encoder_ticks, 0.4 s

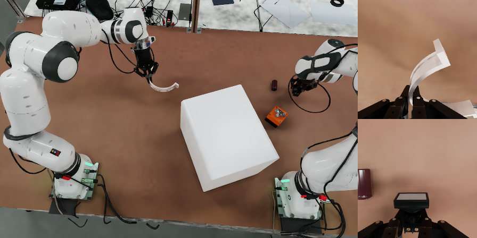R joints -4 15 -2 -134 1 148 2, 507 -577 61, -1 0 -100, -15 -99 0, 27. L joints -19 26 -8 -105 -18 110 -43, 460 221 135, -44 -19 -88, 44 -90 -3, 9. Camera -229 21 1134, 43 3 -90, 8 -100 1
2004,2221,2025,522,2061,3730,2072,27,1831,2349,1962,855,1842,3294,1564,9

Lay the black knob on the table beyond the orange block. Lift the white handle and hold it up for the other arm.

1995,2263,2021,527,2062,3770,2061,0,1809,2443,1945,1019,1813,3251,1494,0
